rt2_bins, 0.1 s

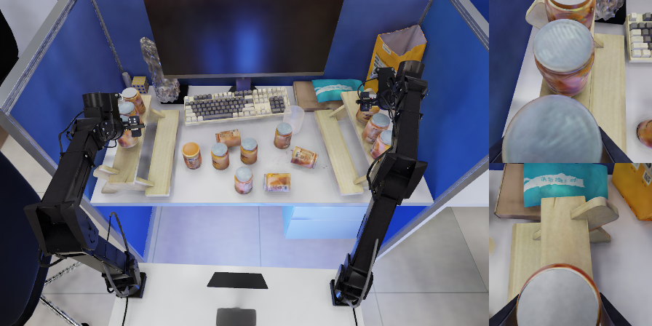R 555 -427 220, 62 7 -78, 10 -100 -1, 63. L 415 376 219, 68 13 -72, 17 -98 -2, 63. Camera -181 -23 925, 56 2 -83, 4 -100 1

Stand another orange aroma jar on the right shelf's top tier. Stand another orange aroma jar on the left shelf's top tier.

0 128 128 126 128 128 128 189 128 128 126 128 128 129 191
